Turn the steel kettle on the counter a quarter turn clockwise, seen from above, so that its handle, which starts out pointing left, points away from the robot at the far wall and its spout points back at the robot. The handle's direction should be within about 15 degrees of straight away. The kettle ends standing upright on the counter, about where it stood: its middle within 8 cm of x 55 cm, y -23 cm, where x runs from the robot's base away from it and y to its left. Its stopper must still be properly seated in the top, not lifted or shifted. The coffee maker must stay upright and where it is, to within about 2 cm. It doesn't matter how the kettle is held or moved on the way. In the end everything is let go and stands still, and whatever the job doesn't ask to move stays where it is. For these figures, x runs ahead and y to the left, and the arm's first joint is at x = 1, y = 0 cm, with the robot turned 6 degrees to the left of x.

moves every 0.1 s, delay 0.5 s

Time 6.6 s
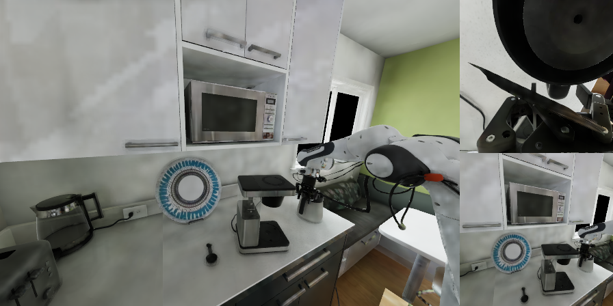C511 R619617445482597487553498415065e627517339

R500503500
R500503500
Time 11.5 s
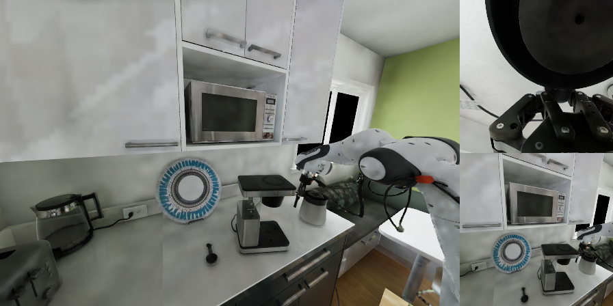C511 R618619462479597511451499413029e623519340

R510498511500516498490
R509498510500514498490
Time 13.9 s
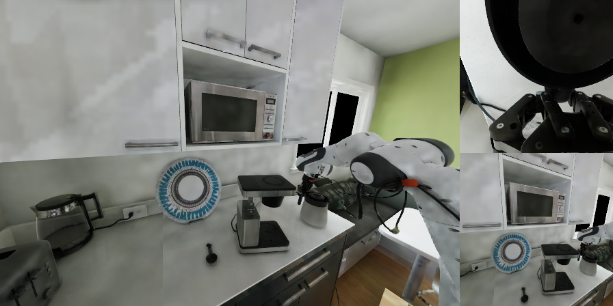C511 R628619469489597520410499456029e619521342

R502499503
R502499503
R502499503
R502499503
R502499503500499498516
R502499502500499499516
R502499501500499499516
R502500499500500499509
R503502497
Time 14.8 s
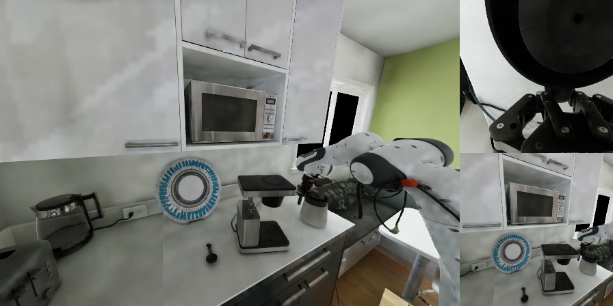C511 R628619469489597520410499457029e619521342

R503503496
R503504496
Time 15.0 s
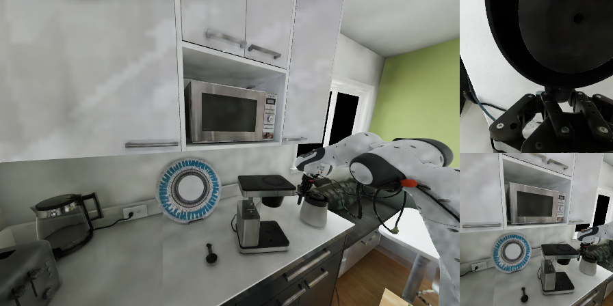C511 R628619470490597520410499457032e619521342

R502504496
R502504496
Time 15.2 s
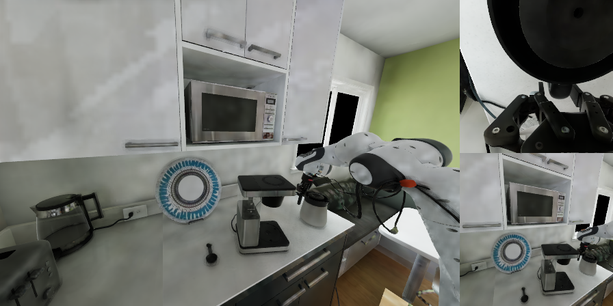C511 R628618470490597521410500456045e619521343

R502504496
R502504496
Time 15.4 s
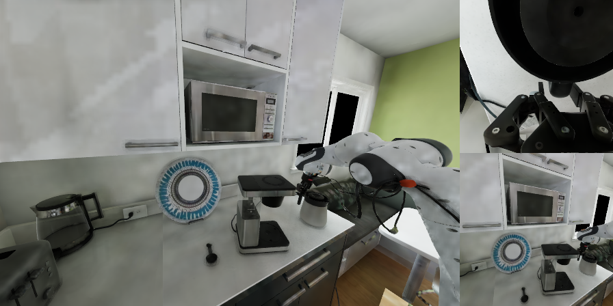C511 R628618471490597521410500457045e619521343

R503497495499499499540
R503489493499499500540
R504473489499500500539
R504458485499500501529
R503449480499499503520
R502446476499499504511
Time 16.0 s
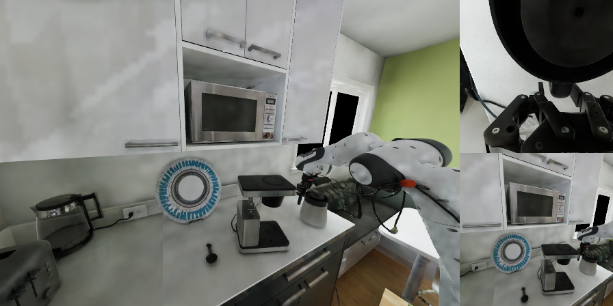C511 R629618471491597521410500457046e619521343

R501455476498499504500
R500466477498499504500
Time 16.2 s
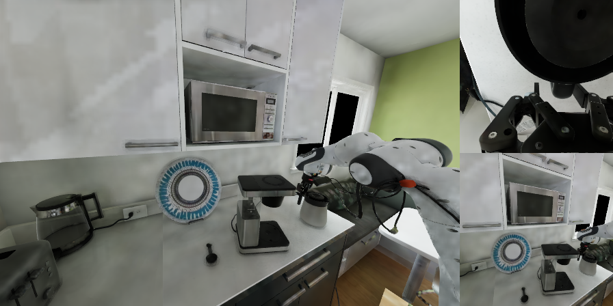C511 R630617471492597521410502457062e619521342

R497481481498499504500
R496492485498499503500
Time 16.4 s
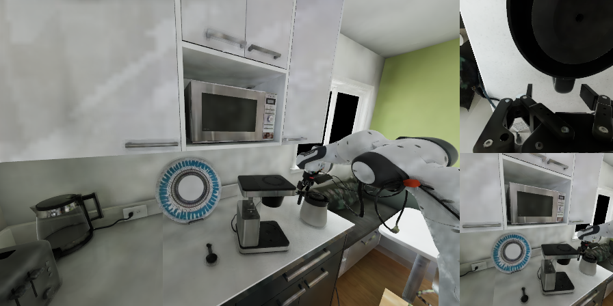C511 R631612470494598521410504457081e620519340

R495500487498499503500
R496502489498499503500
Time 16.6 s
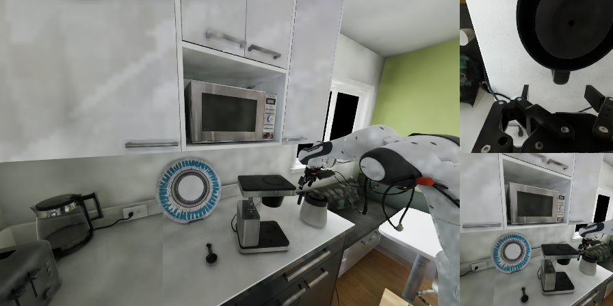C511 R632604468494597522410504457087e623517337

R496502490498499503500
R496500491498499502500
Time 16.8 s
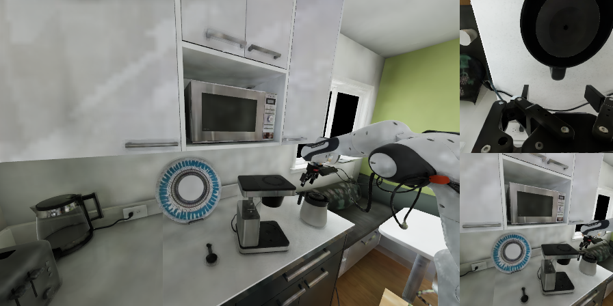C511 R633599467494597522410504457087e626515334

R496500491498499502500
R496500491498499502500
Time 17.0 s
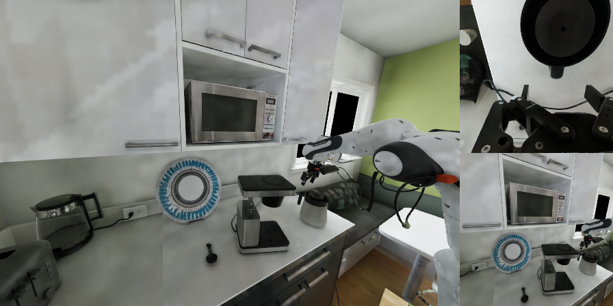C511 R633597466493597522410503457087e627514333

R496500491498499502500
R496500491498499502500
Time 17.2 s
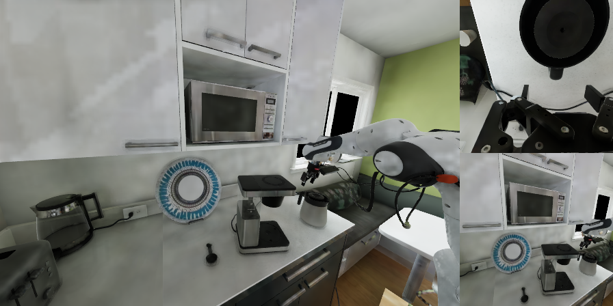C511 R633597465493597522410503457087e627514333

R497499492499499502500
R497498494
R498498495
R499499497
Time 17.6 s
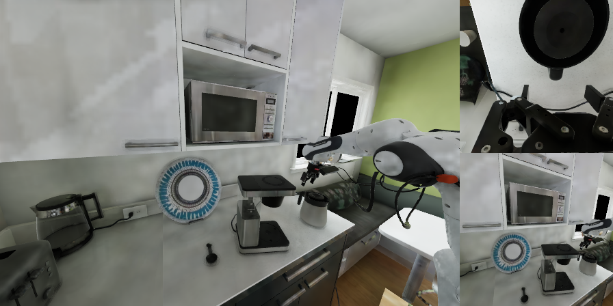C511 R633598465493597521410503457087e627514333

R499499498
R499500498
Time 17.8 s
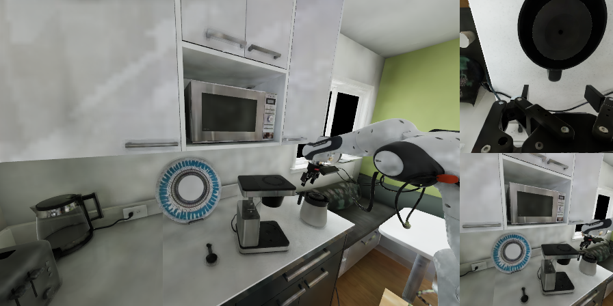C511 R633598464493598520410502457087e628514333

hold
hold
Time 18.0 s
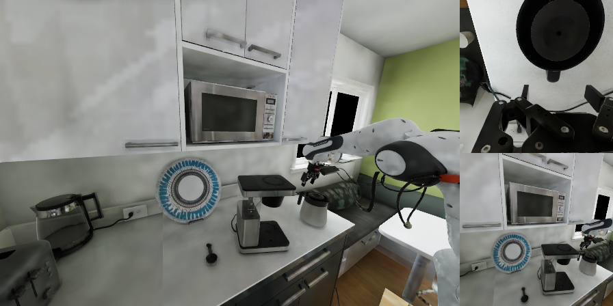C511 R632598464492598520410502457087e628513332

hold
hold
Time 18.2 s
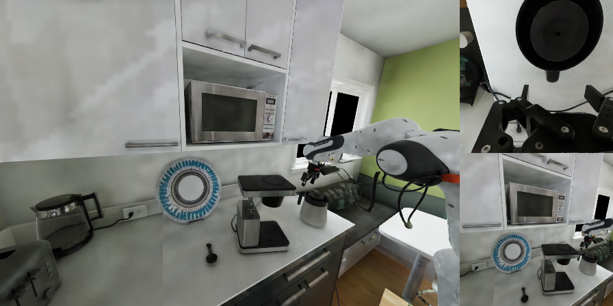C511 R632597464492598520410501457087e628513332

hold
hold
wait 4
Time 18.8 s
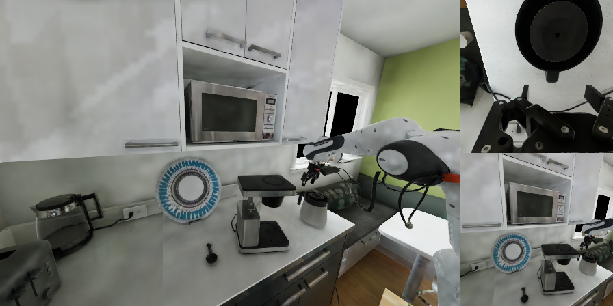C511 R632598463491598520410501457087e629513332

hold
hold
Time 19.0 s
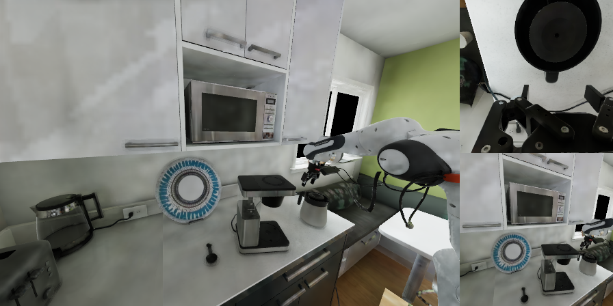C511 R632597463491598520410501457087e629513331

hold
hold
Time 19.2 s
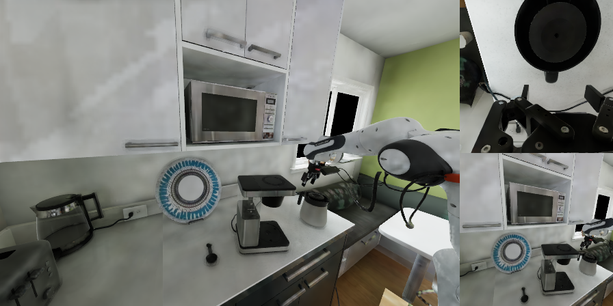C511 R632597463491598520410500457087e629513331

hold
hold
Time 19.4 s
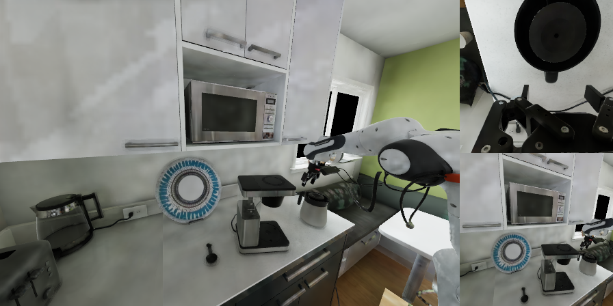C511 R632597463491598520410500457087e629513331

hold
hold
